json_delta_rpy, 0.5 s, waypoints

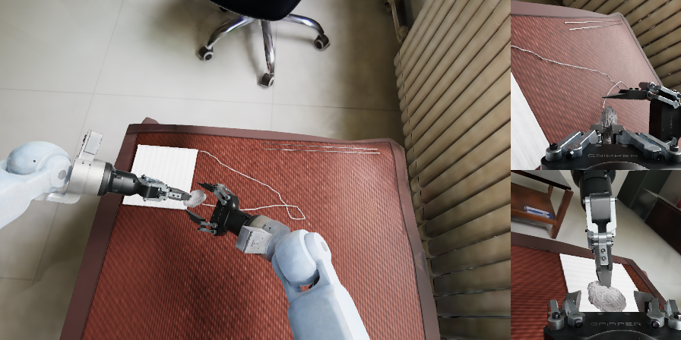R 607 -4 87, 47 79 -38, 86 -32 41, 65. L 608 5 89, 4 -84 -54, -49 -49 72, 11. Camera 365 -164 801, 41 3 -91, 7 -100 0

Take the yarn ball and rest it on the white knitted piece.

{"right": {"position": {"x": -21.1, "y": -25.4, "z": 10.3}, "rotation": {"roll": -0.2, "pitch": 0.2, "yaw": -0.1}, "grip": 0.64}, "left": {"position": {"x": 11.8, "y": 21.2, "z": 0.8}, "rotation": {"roll": 0.1, "pitch": 1.9, "yaw": 6.4}, "grip": 0.00}}
